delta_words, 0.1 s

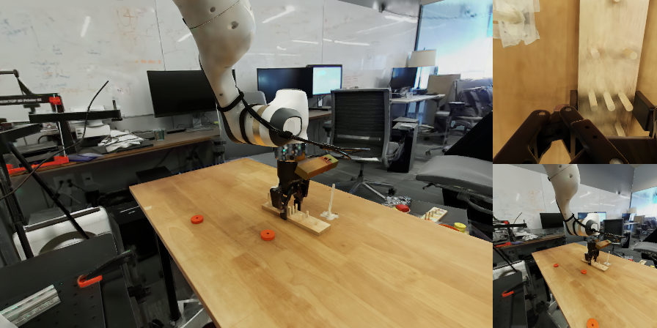R 111 359 637, 0 100 0, -78 0 -63, 54. Camera 371, -2 30 95, 100 6 0

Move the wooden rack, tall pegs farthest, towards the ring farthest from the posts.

R left 1 up 2 close 40
